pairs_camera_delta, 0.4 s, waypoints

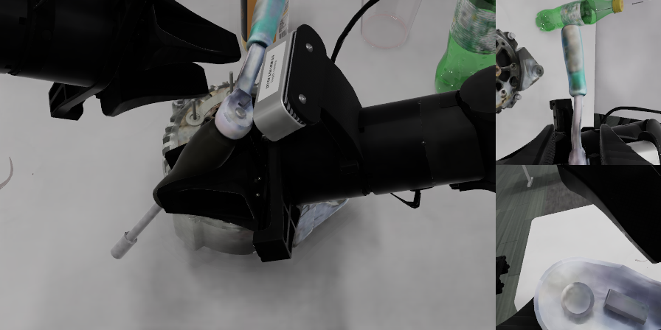R -45 9 555, -94 16 30, 10 -71 70, 25. L -30 -68 526, 83 9 55, 52 -49 -70, 32. Camera 703, -1 -54 -84

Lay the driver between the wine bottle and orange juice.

R: rotation rx=+0.1 ry=+0.0 rz=+0.0 grip=-25 | L: position x=+27 y=+6 z=+18 rotation rx=+0.1 ry=-0.6 rz=+0.0 grip=-4
